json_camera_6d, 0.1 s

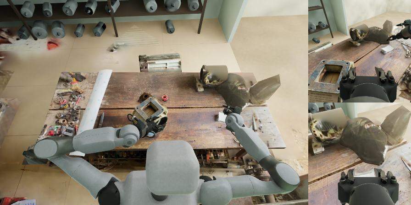R 567 62 1322, 31 -17 94, 91 34 -24, 60. L 47 109 1065, 58 -19 79, 72 57 -39, 62. Camera 1285, -3 -54 -84
{"right": {"position": [0.567, 0.062, 1.322], "rotation": [0.283, -0.924, -0.257, 0.908, 0.345, -0.239], "gripper": 0.060}, "left": {"position": [0.047, 0.109, 1.065], "rotation": [0.377, -0.798, -0.470, 0.725, 0.570, -0.387], "gripper": 0.062}}

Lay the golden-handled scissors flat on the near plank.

{"right": {"position": [0.641, 0.147, 1.318], "rotation": [0.409, -0.877, -0.250, 0.821, 0.474, -0.318], "gripper": 0.060}, "left": {"position": [0.047, 0.109, 1.065], "rotation": [0.377, -0.798, -0.470, 0.725, 0.570, -0.387], "gripper": 0.062}}
